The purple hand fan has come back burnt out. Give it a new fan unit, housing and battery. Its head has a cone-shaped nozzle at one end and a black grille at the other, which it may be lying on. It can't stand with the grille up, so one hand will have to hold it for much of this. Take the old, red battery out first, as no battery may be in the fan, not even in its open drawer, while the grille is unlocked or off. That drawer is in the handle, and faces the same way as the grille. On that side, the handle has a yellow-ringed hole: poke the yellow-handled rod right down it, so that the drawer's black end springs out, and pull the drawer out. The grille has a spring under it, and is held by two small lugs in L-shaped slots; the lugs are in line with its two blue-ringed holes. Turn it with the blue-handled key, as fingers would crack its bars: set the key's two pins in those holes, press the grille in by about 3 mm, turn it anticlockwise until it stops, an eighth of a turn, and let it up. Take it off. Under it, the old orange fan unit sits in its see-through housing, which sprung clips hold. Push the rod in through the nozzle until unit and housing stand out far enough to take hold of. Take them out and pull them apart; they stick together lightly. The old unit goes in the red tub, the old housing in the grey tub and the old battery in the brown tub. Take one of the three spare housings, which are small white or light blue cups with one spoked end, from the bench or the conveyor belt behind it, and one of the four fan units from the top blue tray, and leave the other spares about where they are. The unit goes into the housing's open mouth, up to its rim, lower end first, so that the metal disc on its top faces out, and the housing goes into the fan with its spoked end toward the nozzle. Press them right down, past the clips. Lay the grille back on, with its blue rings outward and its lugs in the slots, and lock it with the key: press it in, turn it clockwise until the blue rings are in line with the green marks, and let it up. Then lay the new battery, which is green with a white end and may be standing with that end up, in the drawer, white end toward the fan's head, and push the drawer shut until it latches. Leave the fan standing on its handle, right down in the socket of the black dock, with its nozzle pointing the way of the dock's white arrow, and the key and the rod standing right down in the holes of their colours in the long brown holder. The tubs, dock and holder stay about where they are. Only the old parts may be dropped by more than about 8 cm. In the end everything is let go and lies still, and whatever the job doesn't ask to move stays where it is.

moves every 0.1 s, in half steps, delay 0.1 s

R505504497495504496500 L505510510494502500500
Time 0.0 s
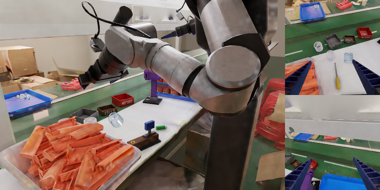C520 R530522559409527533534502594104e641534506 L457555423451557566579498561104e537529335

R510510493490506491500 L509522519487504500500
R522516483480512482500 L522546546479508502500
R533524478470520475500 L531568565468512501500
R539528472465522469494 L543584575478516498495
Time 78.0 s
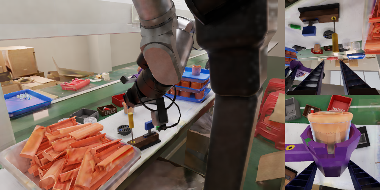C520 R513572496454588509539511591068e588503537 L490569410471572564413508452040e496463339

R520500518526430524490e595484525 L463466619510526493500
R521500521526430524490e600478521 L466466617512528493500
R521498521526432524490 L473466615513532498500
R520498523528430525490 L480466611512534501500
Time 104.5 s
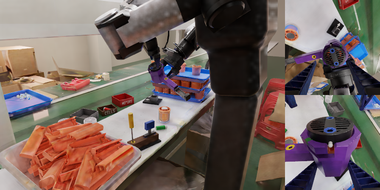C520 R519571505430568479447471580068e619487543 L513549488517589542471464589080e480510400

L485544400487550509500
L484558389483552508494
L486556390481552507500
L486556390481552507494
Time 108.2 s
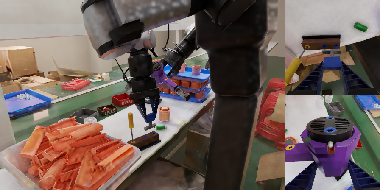C520 R519571505430568479447471580068e619487543 L506586419514598485580498560040e478504371

L503422599521506492490
L504424609524506490490
L502424607523506492490
L502424607523506492490
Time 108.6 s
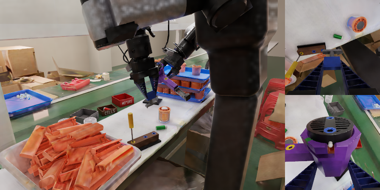C520 R519571505430568479447471580068e619487543 L507570438520598498581484556040e475500379

L505422606524506490490
L505422606522506490490
L505422606522506490490
L505422606524506490490e500474558
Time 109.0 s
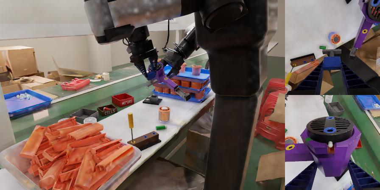C520 R519571505430568479447471580068e619487543 L508553462528595514582468548040e474497392

L505422606524504490490e502472557
L504428601522504490490
L507434598520506489490
L506470564512502495490
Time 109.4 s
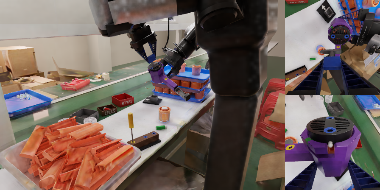C520 R519571505430568479447471580068e619487543 L509540480535590526581457540040e475493402

L509504534
L505514510
L504504501
hold
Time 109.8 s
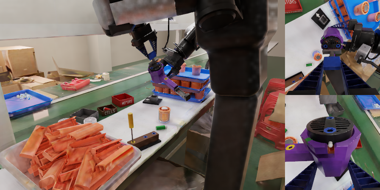C520 R519571505430568479447471580068e619487543 L510539487536589529581455538040e477493407

hold
L503508505497502497490
L505518512493504496490
L507518510495504496490
L506512508
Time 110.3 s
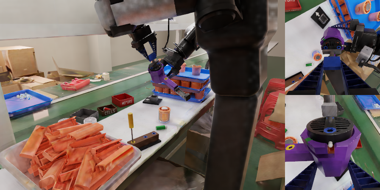C520 R519571505430568479447471580068e619487543 L511542488538589526580454539040e477494409

L504510507
L504512507
L503508503
hold
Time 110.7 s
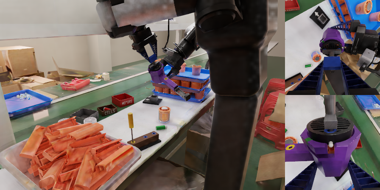C520 R519571505430568479447471580068e619487543 L511544490538589526580454539040e478495411

hold
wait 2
L503506505
L506514508503502503490
L507518510
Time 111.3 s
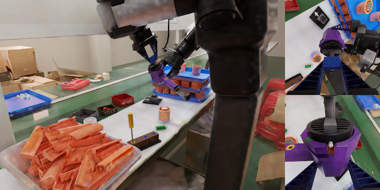C520 R520571505430568479447471580068e619487543 L512545491538589527581454538040e478496411

L508518509503500503490
L505510506506516508490
L502504501510530515490
L502500501514544525490
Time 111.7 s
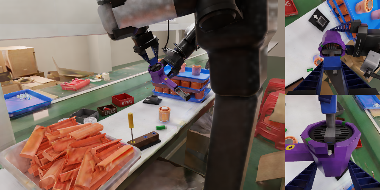C520 R520571505430569479447471580068e619487543 L513547492536589527585457530040e479496412

L502500501516554532490
L502500501516554532490
L502500501516552530490
L502500499514542523490
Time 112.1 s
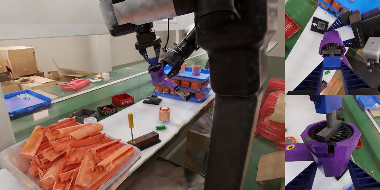C520 R520571505430569479448471580068e619487543 L513547492526593526596475491040e479494414

L502500499510532517490
L501500498507522512490
L500502500505516510490
L498492493501506502490
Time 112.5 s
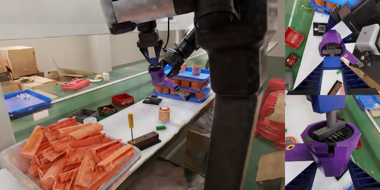C520 R520571505430569479448472580068e619487543 L513547492521594528594488469040e479493414

L495482488499498498490
L495478488
R503502503 L494482492
R503504505 L497488495
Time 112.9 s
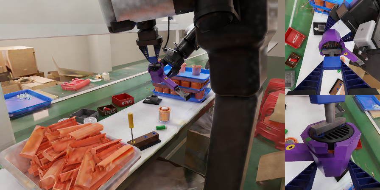C520 R519571504430568478447472580068e619487543 L512544490521594527594488468040e478492413

R503504503 L499494498
R503504503
R501502502
hold
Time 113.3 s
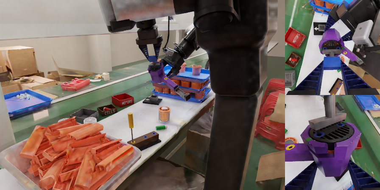C520 R519571504430568478447471580068e619487543 L512544490521594527594488468040e478491413

hold
hold
hold
L495484490
L491470481
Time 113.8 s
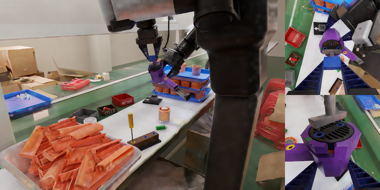C520 R519571504430568478447472580068e619487543 L512543489521594527594488469040e478491412

L486488454493488502490
L487514430485478502490
L491546408479470500490
L494566398475466501490
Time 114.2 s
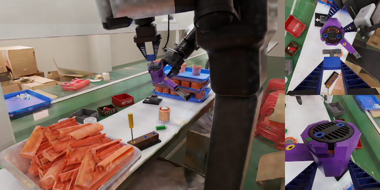C520 R519571504430568478447472580068e619487543 L509542478518596523597487481040e476489406

L494578390472464502490
L496576393474464503490e492508441
L496576393475464501490e494508442
L494574392473464500490
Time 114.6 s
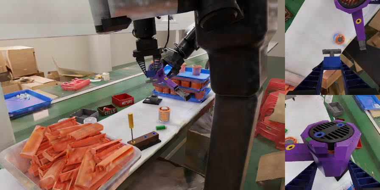C520 R519571504430568478447472580068e619487543 L508557457512599509599487511040e474492394

L496574391473462500490
L496574393473462500490
L496574391473464500490
L496574393473464500490
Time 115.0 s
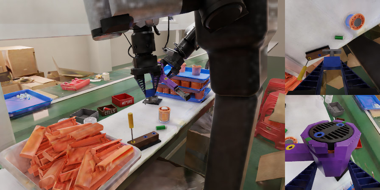C520 R519571504430568478447472580068e619487543 L506572435511599493591493540040e474496383

L499570404477468500490
L499568416479470500490
L499552454487482500490
L501540484496496499490
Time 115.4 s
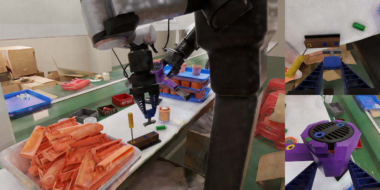C520 R519571504430568478447472580068e619487543 L505585418513597481580501559040e476500374

L500520500
L502508499
hold
hold
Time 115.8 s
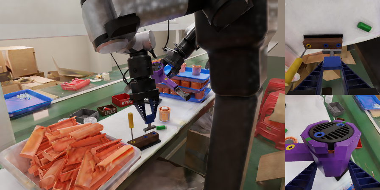C520 R519571504430568478447472580068e619487543 L505589417513597480580501561040e477502374

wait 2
L500514500
L501526498
L503526497
L502518499
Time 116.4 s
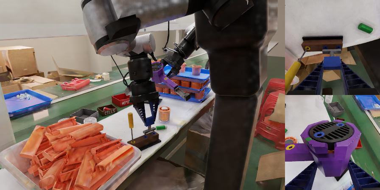C520 R519571504430568478447472580068e619487543 L505592417513597481580501560040e477503374

L500516500
L500516500
L501510498
hold
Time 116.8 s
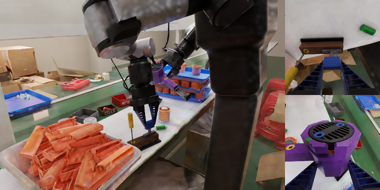C520 R519571504430568478447472580068e619487543 L505595417513597480580501560040e477505374

hold
hold
L500500500500502500521
L500500500500502500521
L500500500500500500519
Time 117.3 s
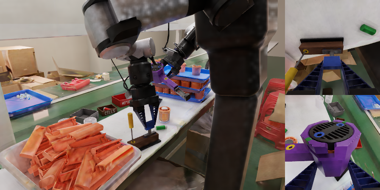C520 R519571504430568478447472580068e619487543 L505595417513597480580501560048e477505374

hold
hold
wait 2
L499488502
L497476503
